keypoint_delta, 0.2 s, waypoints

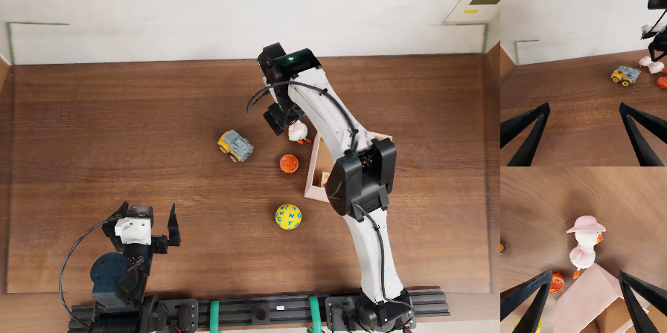R 120 696 407, 22 96 15, 84 -27 48, 93. L -220 636 150, 0 30 95, 99 10 -3, 99. Camera 794, 0 93 36, 100 0 0

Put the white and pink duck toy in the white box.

R511533513503501479508501489 L500500500
